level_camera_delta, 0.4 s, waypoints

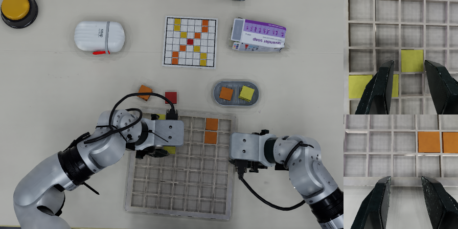R 115 846 75, -60 80 5, 8 0 100, 34. L -28 842 91, 50 86 -12, -8 -9 -99, 34. Camera 864, -2 98 18, 100 2 0

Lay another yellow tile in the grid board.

R502495499499501498499 L445491502507500492499
